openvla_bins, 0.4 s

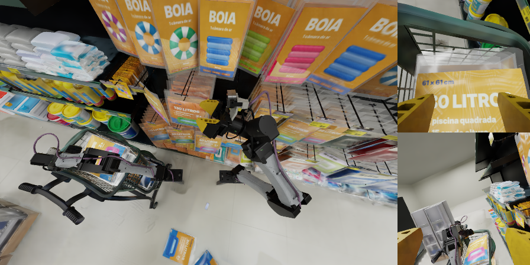R 10 -64 396, -93 -34 -17, 11 -69 72, 87. L -785 137 775, -54 -11 84, 36 -92 11, 67. Camera 1731, -1 -43 -90

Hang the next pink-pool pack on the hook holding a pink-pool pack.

128 128 128 128 128 128 237 89 123 173 130 131 125 96
